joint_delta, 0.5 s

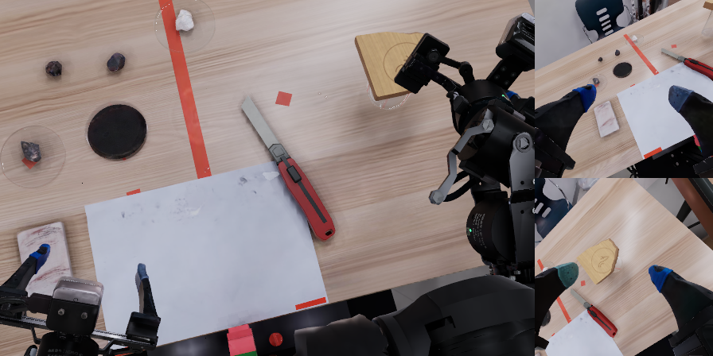R joints -10 27 18 111 38 -34 -57, 292 -326 193, 63 -25 -73, -61 -75 -27, 94. L joints 58 -17 -1 124 7 -6 -3, 183 129 191, 87 -29 -41, -40 -89 -22, 94. Camera 43 -29 912, 24 -6 -97, -24 -97 0

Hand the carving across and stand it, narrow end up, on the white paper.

R747460479315335398282500
